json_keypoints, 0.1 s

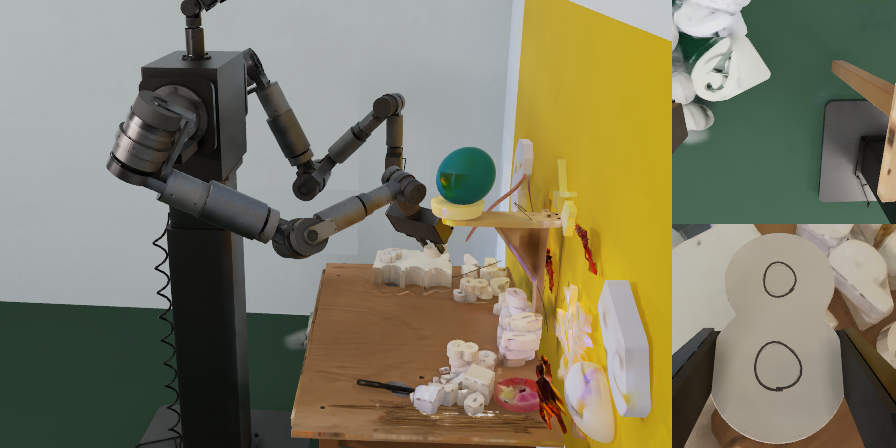R 571 133 119, 35 52 -78, 83 -56 0, 42. L 456 410 141, 1 -4 -100, -2 -100 4, 80. Camera 522 -1838 896, -10 93 -34, 99 10 0
{"right": {"points": [528.9, 69.8, 212.2, 545.1, 150.0, 119.1, 596.7, 115.3, 119.0]}, "left": {"points": [455.0, 414.8, 260.6, 455.5, 360.0, 142.7, 457.1, 460.0, 138.8]}}

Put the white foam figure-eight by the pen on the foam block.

{"right": {"points": [531.7, 107.1, 195.9, 548.9, 186.2, 102.9, 596.3, 155.6, 102.8]}, "left": {"points": [455.0, 414.7, 260.8, 455.7, 360.0, 142.9, 457.3, 459.9, 138.9]}}
